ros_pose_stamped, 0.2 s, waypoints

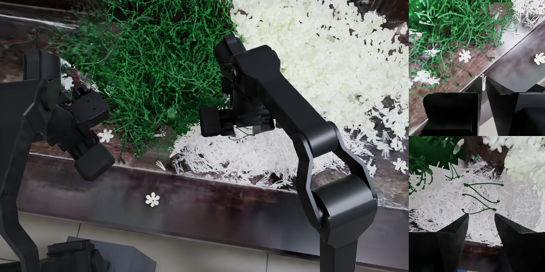R 338 -34 54, -3 -4 -100, 26 -96 3, 39. L 244 272 103, 15 -12 -98, -66 -75 -1, 4. Camera 2 1 817, 38 6 -92, 15 -99 0
right_pose: {position: {x: 0.3383, y: -0.0338, z: 0.0539}, orientation: {x: 0.991, y: 0.133, z: -0.017, w: 0.019}}
right_gripper: {position: 0.0386}
left_pose: {position: {x: 0.2438, y: 0.2723, z: 0.1029}, orientation: {x: 0.930, y: -0.354, z: 0.093, w: 0.030}}
left_gripper: {position: 0.0039}

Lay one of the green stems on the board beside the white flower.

right_pose: {position: {x: 0.3384, y: -0.0336, z: 0.0539}, orientation: {x: 0.991, y: 0.133, z: -0.016, w: 0.019}}
right_gripper: {position: 0.0385}
left_pose: {position: {x: 0.2326, y: 0.2311, z: 0.0898}, orientation: {x: 0.939, y: -0.333, z: 0.087, w: 0.029}}
left_gripper: {position: 0.0000}
